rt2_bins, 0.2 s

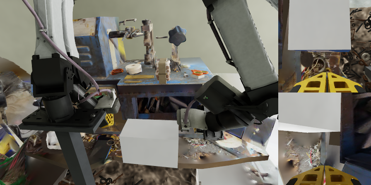R 142 -51 159, 63 41 -66, 72 2 70, 0. L 137 247 163, 20 -51 -84, -97 1 -24, 0. Camera -315 24 492, 89 21 -41, 18 -98 -9

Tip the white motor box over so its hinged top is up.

0 128 129 128 128 128 128 255 128 128 128 128 128 128 255
